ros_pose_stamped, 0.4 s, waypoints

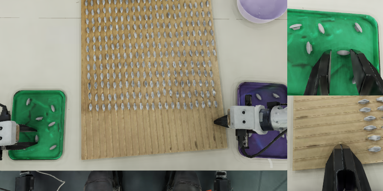R 243 -181 17, 2 72 -69, 100 -1 2, 0. L 198 269 17, 6 -71 -70, -100 -9 0, 24. Camera 146 12 721, 22 -1 -98, 2 -100 1
right_pose: {position: {x: 0.2426, y: -0.1811, z: 0.0167}, orientation: {x: -0.650, y: -0.650, z: -0.287, w: 0.269}}
right_gripper: {position: 0.0000}
left_pose: {position: {x: 0.1979, y: 0.2692, z: 0.0174}, orientation: {x: 0.680, y: -0.622, z: 0.286, w: 0.261}}
left_gripper: {position: 0.0243}

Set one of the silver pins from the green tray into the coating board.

right_pose: {position: {x: 0.2385, y: -0.1819, z: 0.0078}, orientation: {x: -0.659, y: -0.646, z: -0.274, w: 0.270}}
left_pose: {position: {x: 0.1898, y: 0.2686, z: 0.0140}, orientation: {x: 0.679, y: -0.625, z: 0.278, w: 0.267}}
left_gripper: {position: 0.0244}
